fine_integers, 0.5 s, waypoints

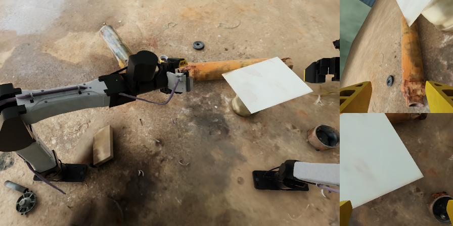R 275 -478 308, 45 0 -89, 0 -100 0, 94. L 311 -48 264, 52 -79 -32, -62 -9 -78, 56. Camera -83 -16 744, 45 3 -89, 4 -100 -1
27473,-47771,30777,-30529,55,-7226,9400,31070,-4797,26391,14201,-21110,18219,5562

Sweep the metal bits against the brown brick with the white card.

27473,-47771,30780,-30529,56,-7228,9400,26340,-17631,23647,4403,-23547,22104,5538
